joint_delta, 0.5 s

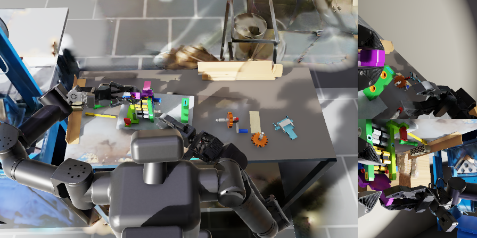R joints 20 -34 7 -148 50 -17 27, 333 1 196, 60 80 -4, 8 -2 100, 45. L joints -75 70 -83 -100 37 -41 -39, 425 83 245, 8 -98 -17, -66 8 -74, 26. Camera -323 -65 1276, 52 -1 -85, -2 -100 0

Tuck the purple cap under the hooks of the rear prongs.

R500500500500500500500501 L536502513523364413612486
